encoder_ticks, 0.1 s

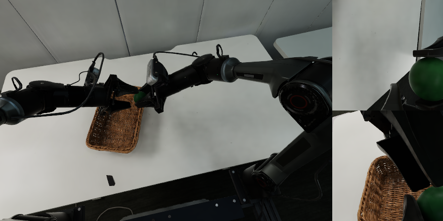R joints 24 101 -59 80 50 -106, 299 7 219, 6 87 -49, 96 -19 -22, 44. L joints -17 95 -54 -78 54 27, 298 38 236, 11 -86 -49, 6 -49 87, 68. Camera -6 -12 683, 46 -10 -88, -21 -98 0
2326,3200,1378,2960,2621,839,44,1857,3134,1435,1160,2660,2356,68

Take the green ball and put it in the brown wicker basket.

2325,3200,1378,2960,2621,839,0,1815,3168,1426,1116,2621,2381,68
